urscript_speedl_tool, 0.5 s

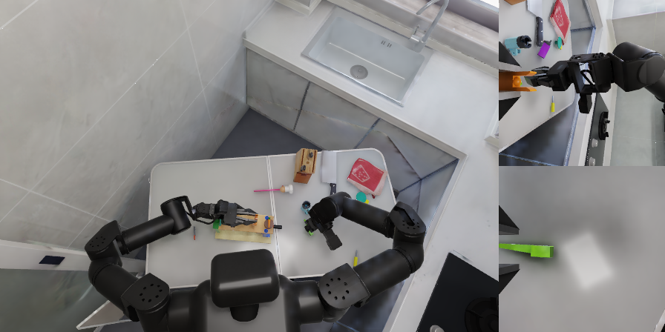R 277 1297 201, 1 100 -2, -88 0 -48, 30. L 11 1117 206, 95 29 -9, -9 -1 -100, 19. Camera 1373, 0 93 35, 100 0 0

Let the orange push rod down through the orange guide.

speedl(in_tool([0.004, 0.000, 0.014, 0.00, 0.00, 0.00]), a=5) # right
rq_move(184) # right
speedl(in_tool([0.000, 0.000, 0.000, 0.00, 0.00, 0.00]), a=5) # left
rq_move(242) # left
